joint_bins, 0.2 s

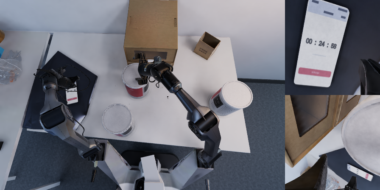R joints 39 110 -113 9 50 109, 406 79 237, 44 52 -73, -80 -13 -58, 100. L joints 28 105 -79 -12 58 7, 357 472 93, 22 -6 -97, 48 -86 16, 0. Camera -1 4 958, 34 5 -94, 5 -100 -3

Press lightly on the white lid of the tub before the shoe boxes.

128 126 140 131 117 125 255 136 134 117 140 127 154 0
